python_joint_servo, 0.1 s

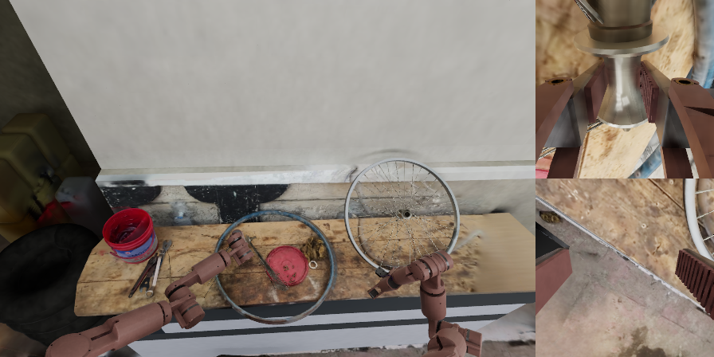R joints -72 54 121 -128 55 136 -17, 392 -446 141, 29 0 -96, 62 -77 19, 81. L joints -146 -120 106 -29 19 64 -165, 626 106 30, 49 -2 -87, 81 37 45, 26. Camera -91 -6 1190, 70 1 -71, 4 -100 3
right.servo_j([-1.256, 0.935, 2.119, -2.228, 0.964, 2.377, -0.294])
right.gripper.move(0.081)
left.servo_j([-2.553, -2.093, 1.848, -0.514, 0.327, 1.115, -2.877])
left.gripper.move(0.026)

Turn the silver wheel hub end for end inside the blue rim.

left.servo_j([-2.552, -2.094, 1.844, -0.534, 0.327, 1.134, -2.868])
left.gripper.move(0.000)
